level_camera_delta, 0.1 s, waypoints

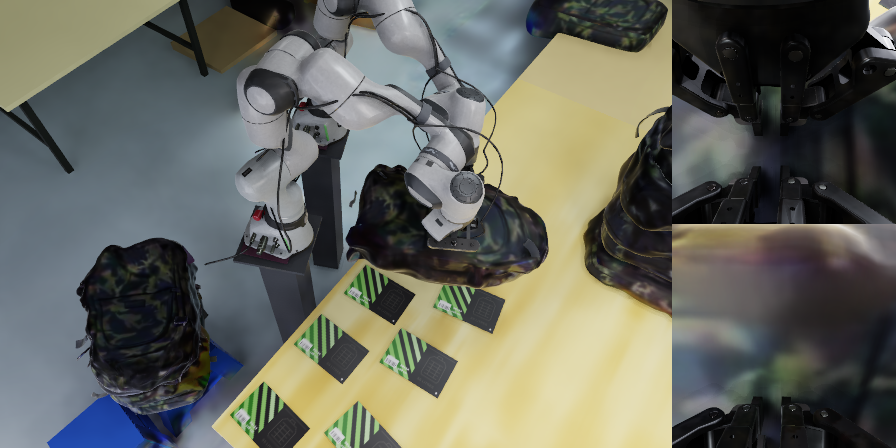R 266 1141 793, 7 93 36, -99 2 16, 16. L 271 1141 832, -7 93 -37, -99 -1 15, 17. Camera 1517, -3 81 58, 100 4 0

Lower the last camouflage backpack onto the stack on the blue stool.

R498502506502499501484 L500500500500499499483
